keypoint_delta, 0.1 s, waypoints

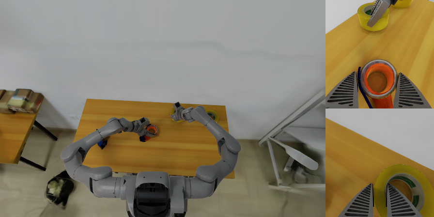R 97 1324 739, -26 85 46, 87 0 49, 30. L -74 1319 606, 50 82 28, 49 0 -87, 97. Camera 1378, 1 86 52, 100 -1 0

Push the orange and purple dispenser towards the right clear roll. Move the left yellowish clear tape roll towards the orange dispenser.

R502498503525498517472498487 L500500500486500524513500477
